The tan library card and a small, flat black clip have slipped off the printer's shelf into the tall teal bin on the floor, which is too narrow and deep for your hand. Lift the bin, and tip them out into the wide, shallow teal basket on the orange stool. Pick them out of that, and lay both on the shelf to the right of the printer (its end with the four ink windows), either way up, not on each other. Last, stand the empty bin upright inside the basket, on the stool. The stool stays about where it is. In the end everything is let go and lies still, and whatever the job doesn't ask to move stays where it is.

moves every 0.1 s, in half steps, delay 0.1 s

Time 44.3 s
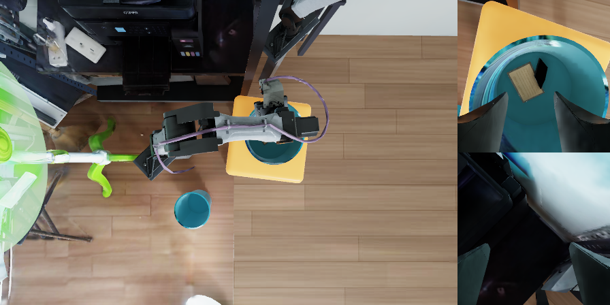C588 R500639406440556557569501572087 L538710286502581559598487514051

L551628477513526516500
L530616484508518511500
L516604487506512508500
L510578487501506504500
L510562487
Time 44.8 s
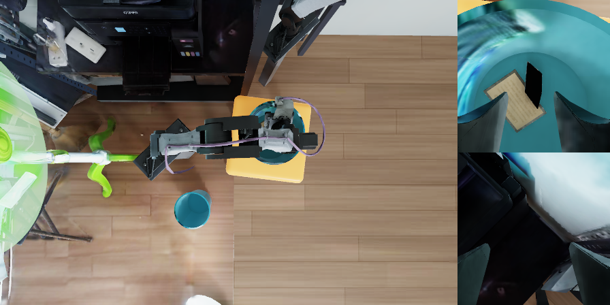C588 R500639406440556557569501572087 L542734285501576565600497502051

L513534484
L513516484496502496500
L516504484496502493500
L516502484494502494500
L511502483496502496500
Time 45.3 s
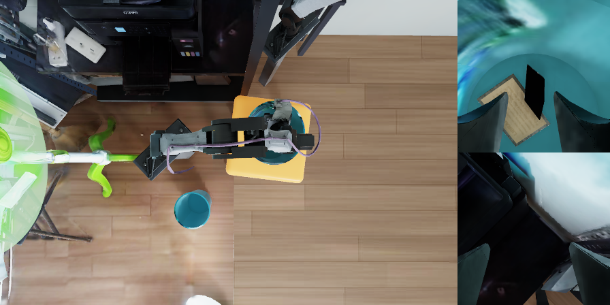C588 R500639406440556557569501572087 L543738285501576566600497501051

L510502482496502496500
L510502482496500496500
L510502482496500496500
L511504483496500496500
L511504483494500497500
L510504482494500497500
L511504483494500494500
L509506483494500497500
L504506482494500497500
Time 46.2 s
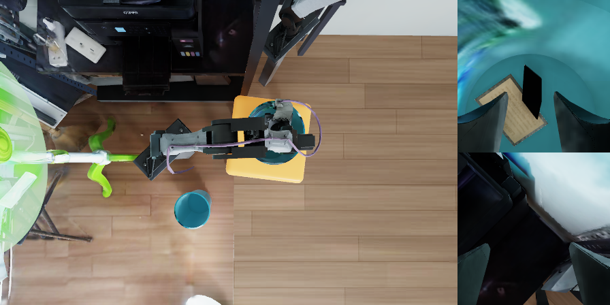C588 R500639406440556557569501572087 L543738285502575566600497500051

L506506483494500497500
L506506483494500497500
L506506483494500497500
L506506483494500497500
L506506483494500497500
L506506483494500497500
L504506484494500497500
L504506490
L503504494
L501504496
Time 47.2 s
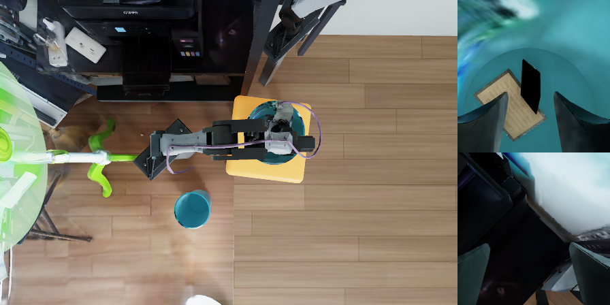C588 R500639406440556557569501572087 L544738284503576565600497500051

L501502499
L499508499
L496514499497500500500
L493518499
L487524499499502504500
L486526500499504504500
